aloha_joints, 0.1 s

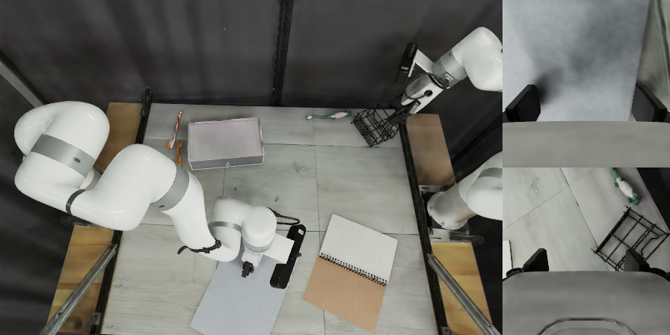R joints -38 -37 -30 19 10 46 -43, 246 -353 181, -9 41 -91, 87 -41 -27, 89. L joints -26 32 9 64 -17 33 18, -156 44 2, -5 2 -100, 93 -35 -5, 89. Camera -344 56 984, 44 1 -90, 4 -100 1
[-0.455, 0.554, 0.161, 1.113, -0.304, 0.579, 0.306, 1.00, -0.657, -0.639, -0.517, 0.334, 0.176, 0.806, -0.754, 1.00]

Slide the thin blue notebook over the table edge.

[-0.475, 0.548, 0.156, 1.106, -0.301, 0.574, 0.286, 1.00, -0.657, -0.639, -0.517, 0.334, 0.176, 0.806, -0.754, 1.00]
